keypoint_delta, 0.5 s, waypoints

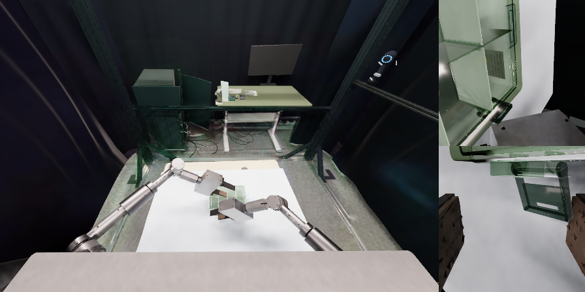R -17 734 325, -76 64 12, 65 76 2, 49. L 45 683 424, 87 48 -6, 48 -87 -5, 71. Base. Camera 773, 0 66 75, 100 0 0

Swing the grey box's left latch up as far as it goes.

R493475500498496500503503501 L500500500501501498493507498 B500500500
